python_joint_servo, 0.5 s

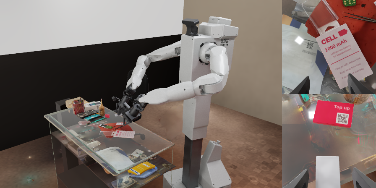R joints -63 -41 92 89 -116 -12 -50, 671 -125 21, 56 4 -83, -6 -99 -9, 55. L joints 72 53 -90 -79 53 34 29, 722 252 116, 37 -41 -83, -80 -60 -6, 49. Torso joints -39. Base. Camera 1185 1663 860, -35 -87 -34, -93 37 0
right.servo_j([-1.096, -0.710, 1.605, 1.562, -2.024, -0.213, -0.879])
right.gripper.move(0.055)
left.servo_j([1.254, 0.929, -1.565, -1.385, 0.926, 0.591, 0.504])
left.gripper.move(0.049)
torso.move(-0.039)
base.move(0.000, 0.000, 0.000)

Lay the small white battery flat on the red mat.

right.servo_j([-1.089, -0.705, 1.608, 1.553, -2.018, -0.201, -0.872])
right.gripper.move(0.019)
left.gripper.move(0.050)
